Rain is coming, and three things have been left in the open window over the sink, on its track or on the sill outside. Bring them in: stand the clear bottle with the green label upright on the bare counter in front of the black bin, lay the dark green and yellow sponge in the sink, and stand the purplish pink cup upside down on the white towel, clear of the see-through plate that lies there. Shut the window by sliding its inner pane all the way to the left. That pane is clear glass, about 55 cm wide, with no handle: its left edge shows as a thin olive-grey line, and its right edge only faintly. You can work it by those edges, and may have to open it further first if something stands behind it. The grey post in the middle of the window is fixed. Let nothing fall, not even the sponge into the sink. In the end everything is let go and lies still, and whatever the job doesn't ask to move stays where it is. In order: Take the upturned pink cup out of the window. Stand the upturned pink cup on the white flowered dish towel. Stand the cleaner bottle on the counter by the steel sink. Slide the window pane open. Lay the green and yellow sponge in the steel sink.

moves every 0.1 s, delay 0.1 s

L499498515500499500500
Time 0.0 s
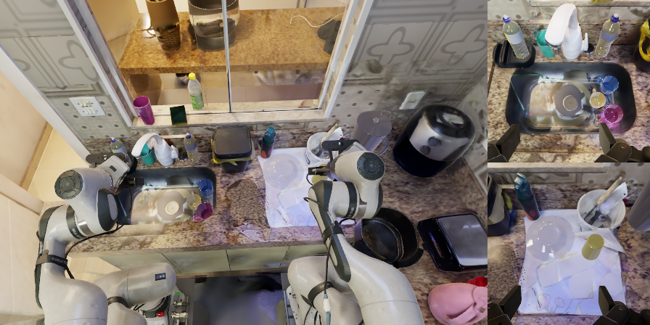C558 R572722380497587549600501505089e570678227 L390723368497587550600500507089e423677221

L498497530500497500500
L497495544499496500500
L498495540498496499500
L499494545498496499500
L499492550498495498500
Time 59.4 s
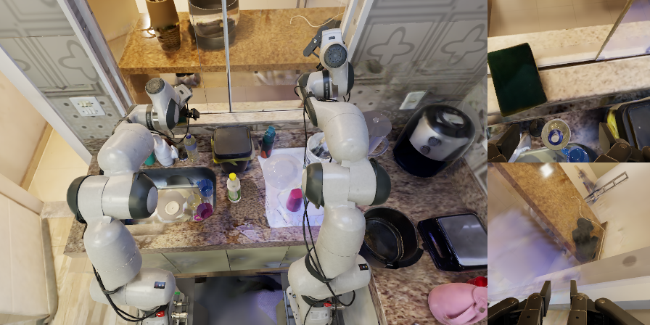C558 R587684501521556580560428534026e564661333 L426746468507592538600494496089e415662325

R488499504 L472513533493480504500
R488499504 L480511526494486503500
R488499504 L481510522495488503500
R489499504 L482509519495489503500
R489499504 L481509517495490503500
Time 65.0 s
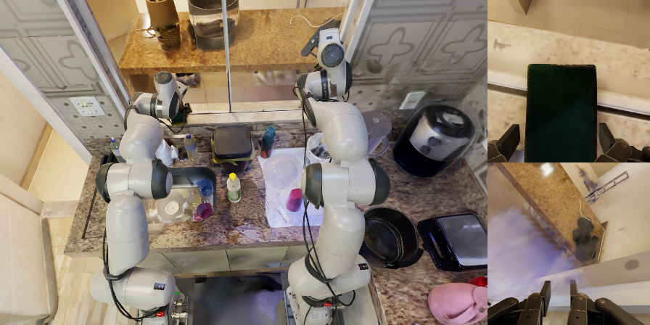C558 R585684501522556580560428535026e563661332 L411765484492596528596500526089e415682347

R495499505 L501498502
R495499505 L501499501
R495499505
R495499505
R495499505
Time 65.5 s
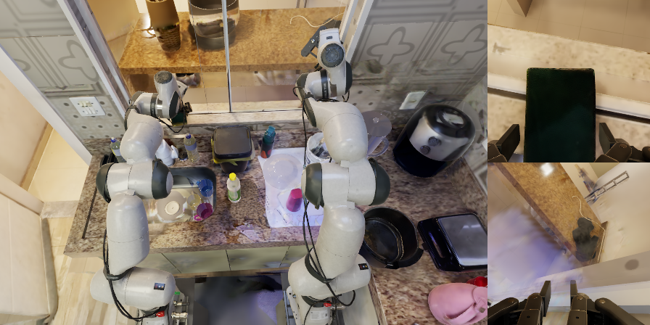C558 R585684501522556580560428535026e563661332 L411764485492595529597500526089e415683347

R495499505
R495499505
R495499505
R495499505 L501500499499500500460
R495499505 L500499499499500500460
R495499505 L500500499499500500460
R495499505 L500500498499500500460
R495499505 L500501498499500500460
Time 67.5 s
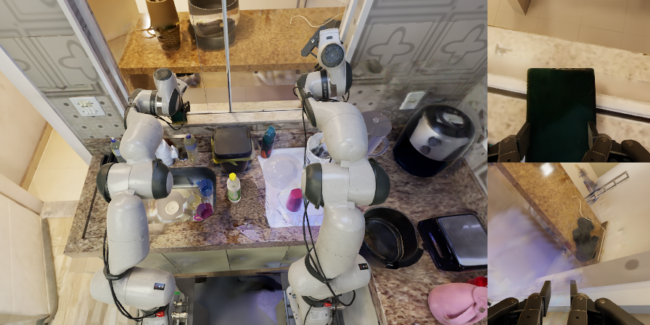C558 R585684501522556580560428535026e563661332 L411761485493596528597500526065e415683347

R495499505 L499464493
R495499505 L499475494
R495499505 L499488494
R495499505 L499495495
R495499505 L499497496
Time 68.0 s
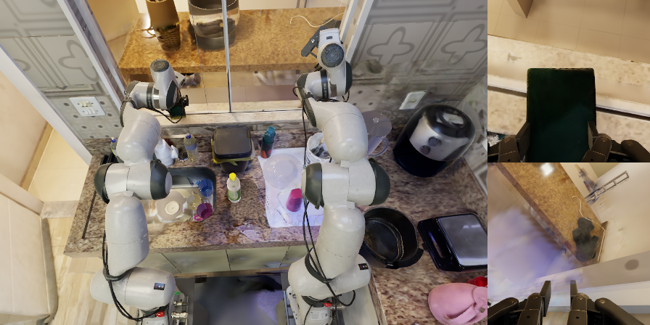C558 R585684501522556580560428535026e563661332 L411751485493596528597499526065e415681346

R495499505 L499497496
R495499505 L499497496
R495499505 L499497496
R495499505 L499497496
R495499505 L499498496
R495499505 L499500496
R495499505 L500500497
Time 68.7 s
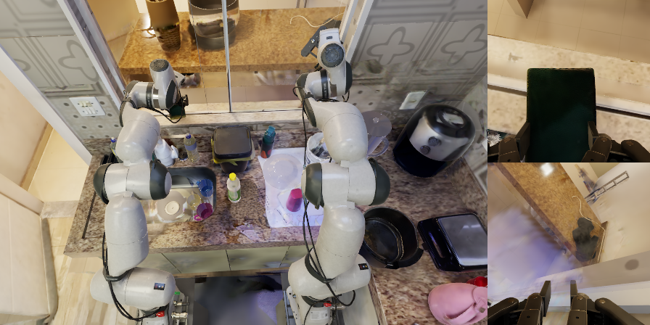C558 R585684501522556580560428535026e563661332 L411750484493596528597499526065e415680345

R495499505 L500501499
R495499505
R495499505
R495499505 L500500502
R495499505 L500500502
R495499505 L500500503
R495499505 L500500503
R495499505 L500500503
R495499505 L500500503
R494496504 L505492490
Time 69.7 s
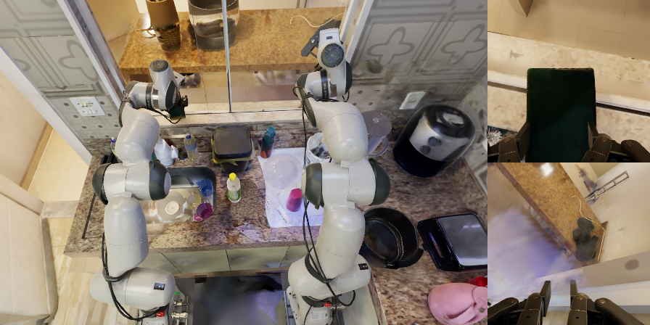C558 R585684501522556580560428535026e563661332 L411750483493596528597499526065e415678343

R493494503 L509485477
R492491503 L513478465
R492491503 L511481467
R490491502 L508488460499501501490
R487491502 L506496454499502501490
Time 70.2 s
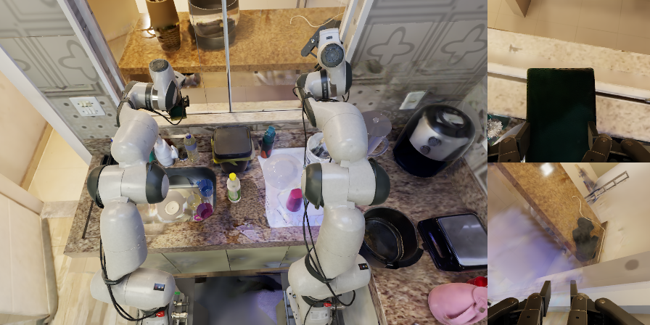C558 R585684501522556580560427535026e563661332 L415745478494596528597499524065e416673338

R486491502 L505502448499503501490
R486491502 L503503457499503501490
R482492502 L504502454499504502490
R480492502 L505502452500505502490
R477492502 L507503448500505502490
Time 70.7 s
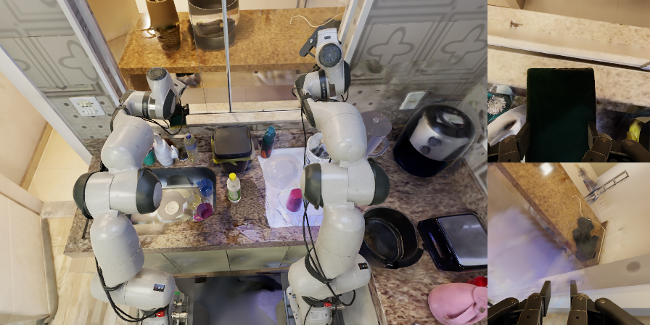C558 R583684501523556580560428534026e563661332 L416746464496596527598498522065e415663327

R479492502 L505501458500504502490
R476491502503499501500 L505500456500505502490
R473491502503499501500 L505500454500505502490
R471491502503499501500 L505501450500506502490
R475491502503499501500 L504500460500505502490
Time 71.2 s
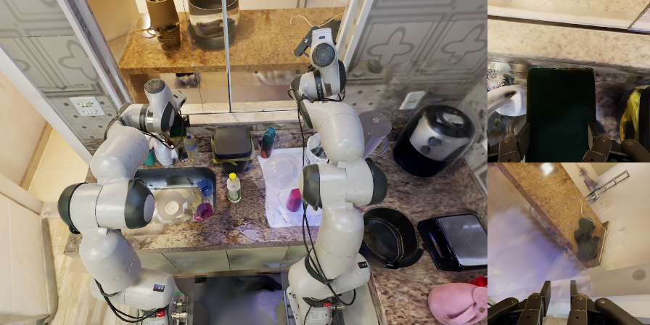C558 R577684500523557579560428534026e561661332 L419748447498597526599498516065e415656313

R471492502503499501500 L505501459501505502490
R467492502503499501500 L505502458501505502490
R464492501503499501500 L506505454501505502490
R470492502503499501500 L505503464501504502490
R467492502503499501500 L504507464501504502490
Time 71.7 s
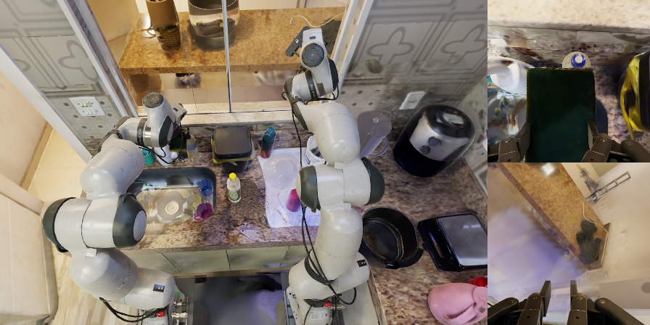C558 R569684500523557579560428535026e559660331 L421750433499597525599498511065e414652302

R465492502503499501500 L503513465501504502490
R463492501503499501500 L503519462500504502490
R471492502503500501500 L503514471500503502490
R469492502503500501500 L502518475501503502490
R469492502 L502523478501502502490
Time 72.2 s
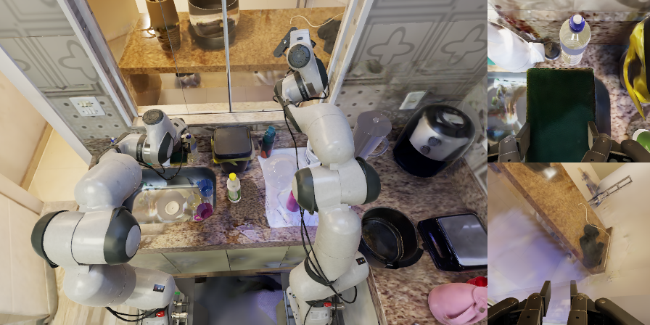C558 R556684499521557580560428535026e556660331 L422758419500597524600498508065e413650294

R467492502 L501530477501502502490
R475492502 L501523484501502502490
R473492502 L501525485
R472492502 L500527487501502502490
R470492502 L500533486
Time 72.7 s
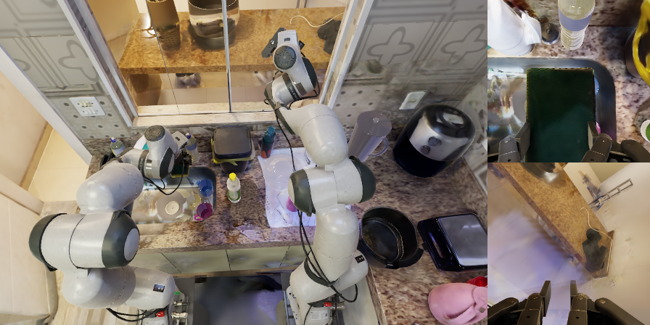C558 R546684498521556580560428535026e554661331 L422769412501597523600497507065e413650292

R477492502 L500525491
R475492502 L500528492500501502490
R473492502 L500532492
R470492502 L500538491499501502490
R477492502 L500531495
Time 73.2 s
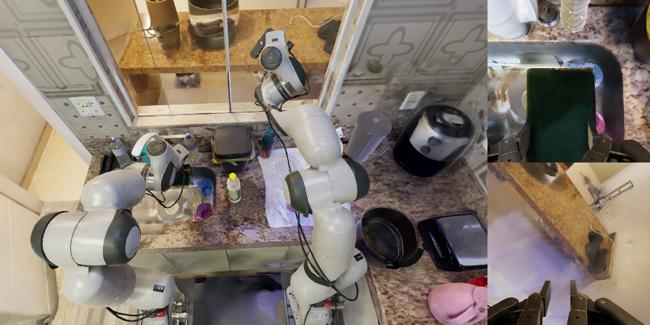C558 R535684498521556580561429535026e550662331 L422782404501597522600498506065e413650295

R475492502 L499533496
R473492502 L497535497
R471492502 L495540495
R478492503 L495532498
R475492502 L488532500500498502490
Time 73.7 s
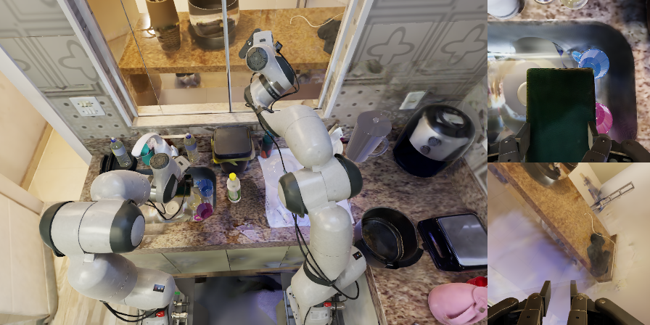C558 R525684497521556580561429535026e547663332 L421794399501598521600498505065e414652301

R473492502 L482533503
R470492502 L477537504500497501490
R477492503 L481530506
R475492503 L477530509
R473492503 L473530512500499501490
